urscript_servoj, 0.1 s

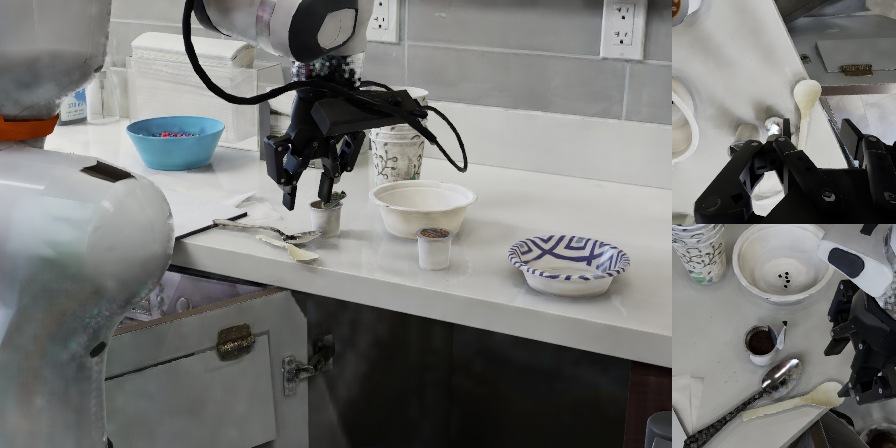R joints 2 13 7 -118 16 139 -68, 609 121 91, 11 23 -97, -90 44 0, 53. Camera -520 -567 491, 82 47 -31, 50 -87 0
servoj([0.0284, 0.2290, 0.1138, -2.0627, 0.2861, 2.4276, -1.1913])
rq_move(102)

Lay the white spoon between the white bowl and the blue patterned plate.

servoj([0.0272, 0.2720, 0.1187, -2.0754, 0.2990, 2.4785, -1.2107])
rq_move(101)
